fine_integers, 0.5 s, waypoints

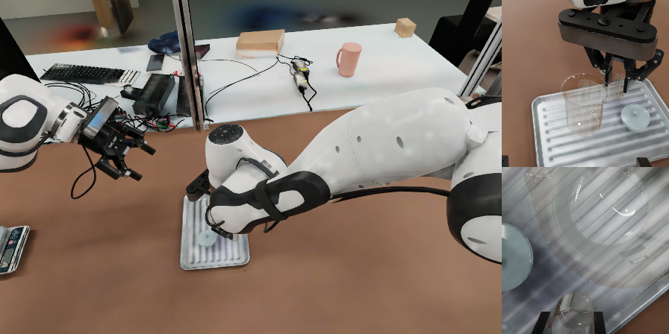R 470 -46 48, 0 -1 -100, 70 -72 1, 35. L 613 151 199, -28 -74 -61, -93 36 0, 88. Camera 0 0 810, 67 -13 -73, -20 -98 0
47035,-4612,4817,29014,11808,-47,3503,61255,15105,19927,13088,-19082,6438,8754

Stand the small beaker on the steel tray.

46968,-4609,4807,29007,11905,-91,5179,61240,15123,19916,13094,-19076,6444,8760
